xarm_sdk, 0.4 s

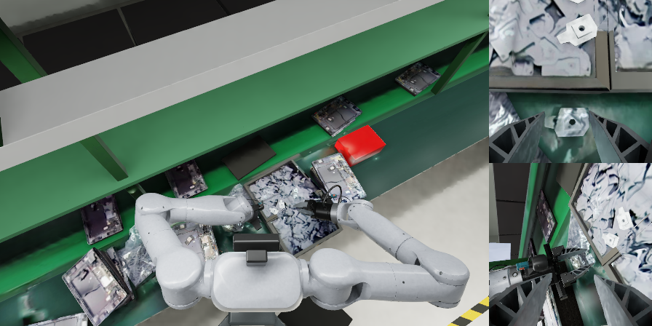R 301 -187 194, 29 79 -54, -17 -51 -84, 38. L 307 -17 49, 18 -32 -93, -87 -50 0, 41. Camera -83 20 1292, 48 1 -88, 0 -100 -1
right.set_servo_cartesian([300.9, -187.3, 194.0, -122.4, -0.6, -19.8])
right.set_gripper_position(417)
left.set_servo_cartesian([306.5, -17.2, 48.6, 179.8, -21.4, -60.0])
left.set_gripper_position(442)

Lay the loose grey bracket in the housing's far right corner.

right.set_servo_cartesian([301.0, -187.3, 193.9, -122.4, -0.6, -19.8])
right.set_gripper_position(423)
left.set_servo_cartesian([310.6, -16.9, 61.2, 180.2, -22.0, -60.1])
left.set_gripper_position(368)
